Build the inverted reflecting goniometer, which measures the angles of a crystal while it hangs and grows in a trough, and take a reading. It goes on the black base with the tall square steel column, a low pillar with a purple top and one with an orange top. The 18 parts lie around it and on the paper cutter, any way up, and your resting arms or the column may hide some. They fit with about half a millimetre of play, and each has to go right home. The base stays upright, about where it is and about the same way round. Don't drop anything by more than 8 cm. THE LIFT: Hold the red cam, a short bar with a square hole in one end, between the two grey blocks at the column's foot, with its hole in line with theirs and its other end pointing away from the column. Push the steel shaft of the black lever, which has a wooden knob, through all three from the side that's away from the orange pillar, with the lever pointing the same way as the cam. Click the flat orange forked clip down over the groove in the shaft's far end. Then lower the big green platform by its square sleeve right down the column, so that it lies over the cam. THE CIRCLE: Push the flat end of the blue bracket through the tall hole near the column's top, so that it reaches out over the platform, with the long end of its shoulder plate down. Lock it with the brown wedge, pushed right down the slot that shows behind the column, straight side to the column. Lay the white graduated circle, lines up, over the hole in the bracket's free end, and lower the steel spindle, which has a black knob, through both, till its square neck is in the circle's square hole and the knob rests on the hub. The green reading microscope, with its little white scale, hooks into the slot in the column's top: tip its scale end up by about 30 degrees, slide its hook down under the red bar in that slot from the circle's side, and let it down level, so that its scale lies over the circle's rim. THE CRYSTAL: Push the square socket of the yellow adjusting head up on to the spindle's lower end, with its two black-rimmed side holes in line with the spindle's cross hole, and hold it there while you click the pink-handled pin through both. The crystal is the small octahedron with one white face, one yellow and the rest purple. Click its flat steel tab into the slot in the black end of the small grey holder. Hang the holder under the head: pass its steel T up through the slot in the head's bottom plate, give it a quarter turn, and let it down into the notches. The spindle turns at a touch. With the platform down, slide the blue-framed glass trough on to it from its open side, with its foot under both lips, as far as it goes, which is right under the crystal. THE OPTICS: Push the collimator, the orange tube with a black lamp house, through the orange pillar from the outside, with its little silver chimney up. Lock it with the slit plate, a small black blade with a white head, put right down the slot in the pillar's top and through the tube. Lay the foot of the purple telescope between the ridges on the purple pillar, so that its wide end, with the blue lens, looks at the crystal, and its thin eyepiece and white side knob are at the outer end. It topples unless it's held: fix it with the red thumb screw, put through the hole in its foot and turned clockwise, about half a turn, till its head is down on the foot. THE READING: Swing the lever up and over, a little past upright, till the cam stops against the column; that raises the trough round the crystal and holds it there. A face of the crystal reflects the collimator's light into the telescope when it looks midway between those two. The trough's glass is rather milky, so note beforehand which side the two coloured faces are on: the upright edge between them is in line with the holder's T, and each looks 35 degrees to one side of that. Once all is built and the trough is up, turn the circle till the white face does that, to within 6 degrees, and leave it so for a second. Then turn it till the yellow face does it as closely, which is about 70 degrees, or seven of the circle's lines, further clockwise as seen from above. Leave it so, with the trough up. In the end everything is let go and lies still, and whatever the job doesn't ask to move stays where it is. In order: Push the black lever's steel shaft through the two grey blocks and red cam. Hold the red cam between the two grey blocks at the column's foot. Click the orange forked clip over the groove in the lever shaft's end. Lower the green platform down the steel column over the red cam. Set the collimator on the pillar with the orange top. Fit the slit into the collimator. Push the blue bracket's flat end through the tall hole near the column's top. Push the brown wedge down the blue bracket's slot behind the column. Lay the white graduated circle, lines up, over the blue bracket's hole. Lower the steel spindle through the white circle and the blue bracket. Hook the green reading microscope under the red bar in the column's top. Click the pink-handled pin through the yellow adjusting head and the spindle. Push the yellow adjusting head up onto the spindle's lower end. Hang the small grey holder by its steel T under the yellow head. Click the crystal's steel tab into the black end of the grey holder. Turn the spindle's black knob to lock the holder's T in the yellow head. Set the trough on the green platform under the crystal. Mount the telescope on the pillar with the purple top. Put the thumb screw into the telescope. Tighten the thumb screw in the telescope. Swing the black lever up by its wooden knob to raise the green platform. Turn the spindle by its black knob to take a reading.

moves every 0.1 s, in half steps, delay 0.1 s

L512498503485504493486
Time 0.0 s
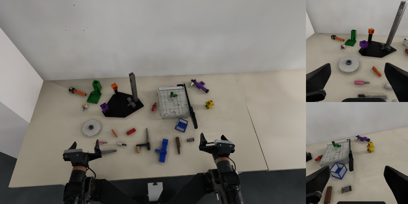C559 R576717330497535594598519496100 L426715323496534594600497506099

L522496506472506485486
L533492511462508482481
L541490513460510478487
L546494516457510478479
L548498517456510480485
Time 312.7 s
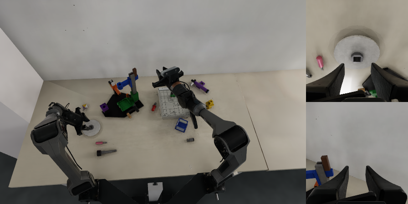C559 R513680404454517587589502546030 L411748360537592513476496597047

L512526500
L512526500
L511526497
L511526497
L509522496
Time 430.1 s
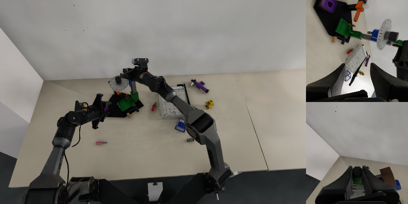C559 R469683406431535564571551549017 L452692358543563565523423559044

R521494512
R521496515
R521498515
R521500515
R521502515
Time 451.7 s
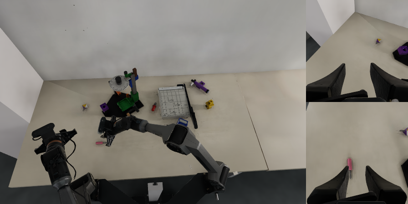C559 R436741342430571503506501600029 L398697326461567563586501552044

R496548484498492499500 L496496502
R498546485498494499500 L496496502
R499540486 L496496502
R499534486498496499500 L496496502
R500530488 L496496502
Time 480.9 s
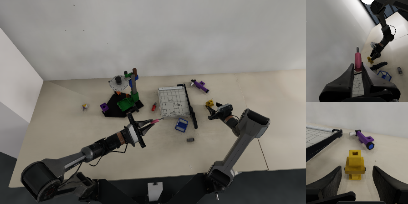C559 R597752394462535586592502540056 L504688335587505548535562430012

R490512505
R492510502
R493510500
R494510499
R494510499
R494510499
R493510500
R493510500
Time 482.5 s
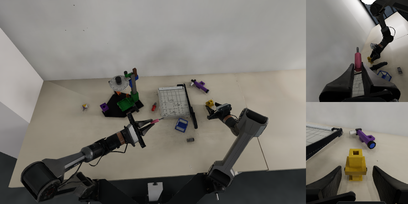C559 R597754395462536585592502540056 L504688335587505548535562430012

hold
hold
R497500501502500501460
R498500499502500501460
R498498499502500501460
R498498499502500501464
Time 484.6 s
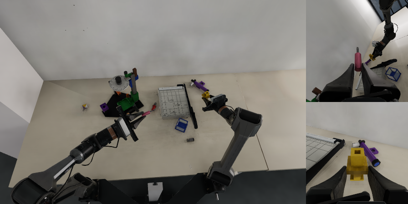C559 R587742406464539585591498540037 L493678343582505557541565436012

R465462542505504499490 L462516559494484510490
R456458541505504499490 L454518564493482512490
R447450549505504499490 L444518576493478512490
R458456538505502499490 L457518558492482509490
R454458530507500500490 L454520556492482509490
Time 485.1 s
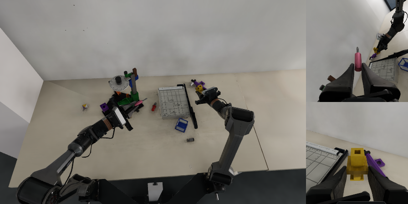C559 R576738414464538585591496540037 L484678355574509566545566440012

R445460525 L445520560492480509490
R434458528505498499490 L434520570494478510490
R449462523 L449520553492482509490
R446464516505494499490 L447520549492482509490
R438468509505494499490 L438520551492480509490
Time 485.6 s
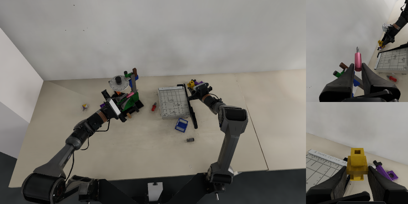C559 R564735418462538584590495543037 L475678365566513574548568444012

R426466506505492499490 L424520559492478509490
R442468507505494499490 L441520546493482508490
R441466504505492499490 L439520543491482506490
R436466501507492497490 L431520545490480508490
R426466499507490497490 L418520551490478508490
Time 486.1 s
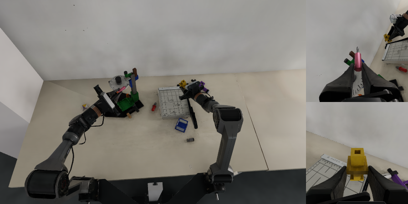C559 R552733418458539582588495547037 L465679373558516580551569449012

R443468501507492497490 L436522540491482506490
R441466497505492499490 L433522537491482506490
R436466494505492499490 L423522538491480506490
R425464492505492499490 L411520542492476509490
R442466495507492500490 L431520533491482506490
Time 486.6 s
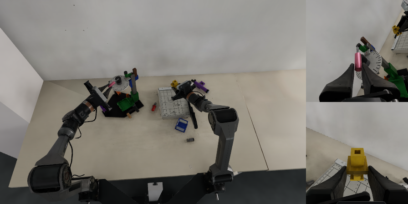C559 R537731416453540579584494554037 L450680381546521586554571454012

R441466492507492500490 L430520527491482506490
R437466488505492499490 L420520528491480506490
R428464484505490499490 L407520530491476506490
R443466489505492499490 L426520525492480505490
R443466486507492500490 L425522520491480504490
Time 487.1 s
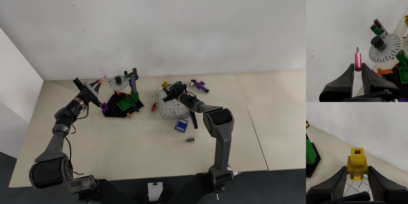C559 R523729412447541575580493560037 L436681386535524590556572459012

R437466480505492499490 L416522519490480505490
R429464478504490500490 L403520521490476505490
R445464483506492501490 L422520516492480505490
R446464481506492501490 L422520513492480505490
R442466476504492500490 L412520510491480506490
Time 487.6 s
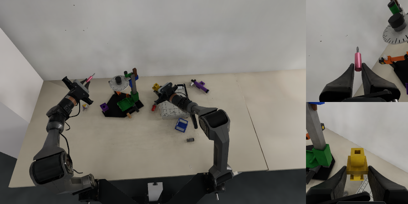C559 R511728407443541571576493565037 L423682389525527593558573463012

R433464471504490500490 L402520511490478505490
R447466479506492501490 L420520508491480504490
R447468479506492501490 L424532505488482497490
R442468479506492501490 L418544504485482493490
R446470481506492501490 L421546503485484491490
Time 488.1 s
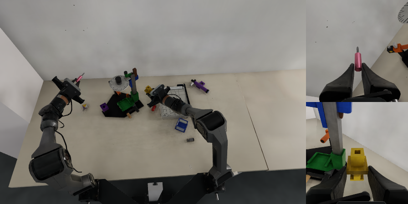C559 R499726402439542568572493569037 L408684390514532594561572466012

R438474479506492501490 L467556501484494481490
R435478479506492501490 L516562500483506471490
R452484487504494500490 L531554500485508475490
R456492492504494500490 L547558496483512473490
R456498495 L560562494481514470490
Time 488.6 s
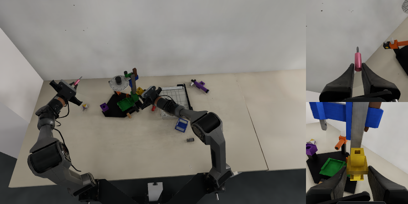C559 R487723397435540565568492573037 L407691390520537591570560460012

R463498499 L555556494482514472490
R457498497502498504490 L560558490481514470490
R453498497 L565560486479514469490
R461496499 L555552487482512472490
R456496499501500505490 L559552484480512471490
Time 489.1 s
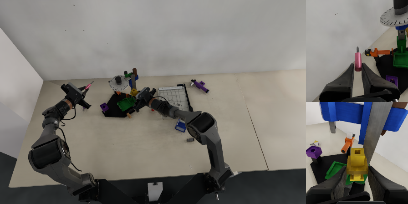C559 R479725396434540564567493574037 L421699388537540584575541447012

R450494502502500508490 L565554481478514470490
R450490502504498509490 L555548482481512474490
R443488501504498509490 L555548479481512474490
R453488500503500511490 L551544477480512476490
R458490503501502510490 L551542477480510476490
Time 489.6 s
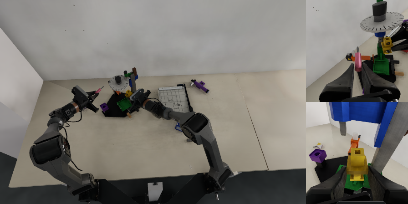C559 R471727395433538564568497573037 L432705385552540576575522437012

R473492502500502507490 L536534482483506482490
R477492503 L529532483484506483490
R480492502502500504490 L524530484485506486490
R480492502 L524530484485506486490
R481492500502500504490 L524528484486504489490
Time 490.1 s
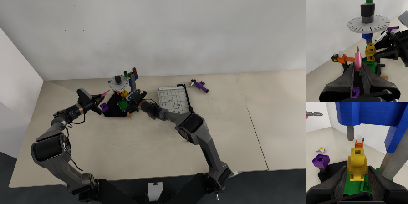C559 R466728395433537564569500573037 L439708382560539570573509433012

R484492500 L521528485487504490490
R486492501501500503490 L518528485489504491490
R485492502 L517526487489504491490
R485492502502500504490 L517526487489504491490
R487492502 L513522489491502492490
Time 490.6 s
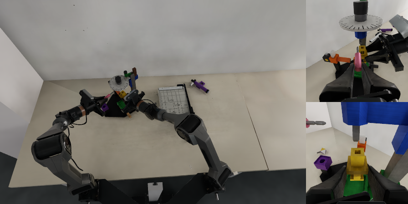C559 R463728395432537564569501572037 L442709380563539567572503430012

R492490502 L507520492491500495490
R493486503 L503518495492500498490
R495484504 L500518496492498498490
R496486502 L500518496492498498490
R496486502 L500518496494500499490
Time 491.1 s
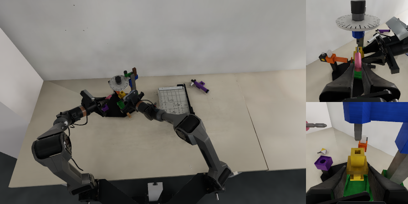C559 R463729395432537564569502572037 L444710380565538566571501430012

R496486502 L500518496494500499490
R496486502 L500518496
R496486502 L500518496
R496486502 L500518496
R496486502 L500516496
R496486502 L500514496
R496486502 L499510497
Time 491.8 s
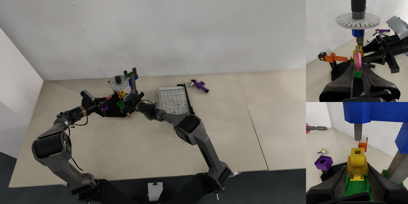C559 R463729395432537564569502572037 L444711379565539565571499430012

R496486502 L499508497
R496488502 L499508497
R497490501 L499508497
R499494502 L499508497
R499496502 L499506497
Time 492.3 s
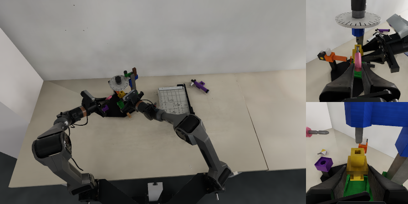C559 R462728395432536564569501572037 L444711379565539565571499430012

R499496502 L499506497
R500496500 L499506497
L499506497
L499506497
L499506497
R502488501498500499490 L499506497
R503478502498498496490 L499506497
R503478502 L498504499
R503480502
R503484502
R505488503
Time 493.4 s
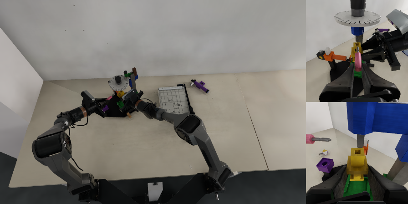C559 R462726395432537563568501573037 L444712379565540565571498429012

R505490503
R505490503
R503490502
R503490502
R503488502
R503490502
R503488502
R505488503
R505490503
R504486505
R504484505
R506482506503500499490
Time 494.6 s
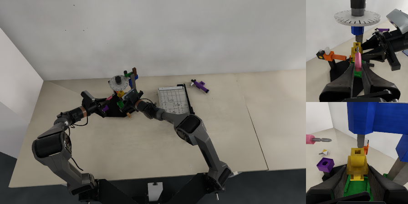C559 R462726395432537563568501573037 L444712379565540564571498429012

R507480504
R507482504
R507486504
R507492504
R505496503
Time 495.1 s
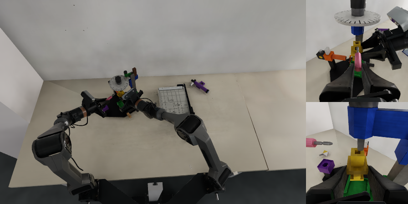C559 R461725395431537563568501573037 L444712379565540564571498429012

R505498503
R503500502
R503500502
R503498502
R505498503
R505498503
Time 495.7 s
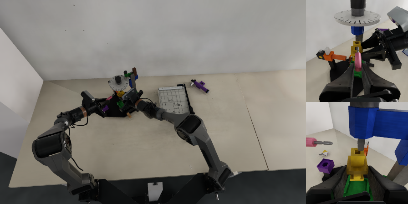C559 R462725395431537563568500574037 L444712379565540564571498429012

R505498503
R505498503
R505498503
R503498502
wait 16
R503500502497500501490
R506500506
R506500506
hold
hold
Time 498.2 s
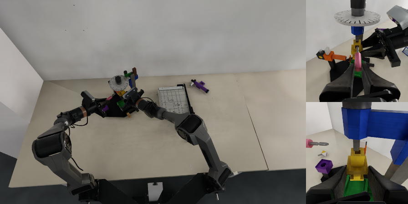C559 R463725396432537563568501573037 L444712379565540564571498429012

hold
hold
R498498496
R496494495
R495492497
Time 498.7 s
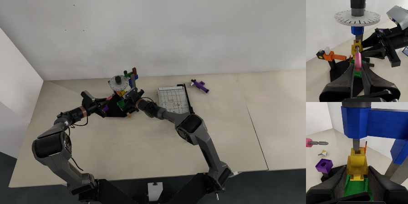C559 R463725396432537563568501573037 L444712379565540564571498429012

R497494498
R497492498
R497490498
R498488499
R497488501
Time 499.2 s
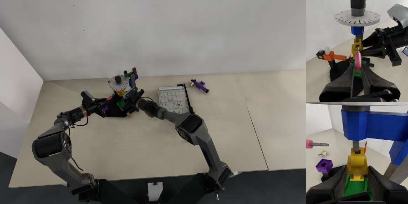C559 R463724396432538563568501573037 L444712379565540564571498429012

R497488501
R497486501
R497476501
R496466500
R495458501
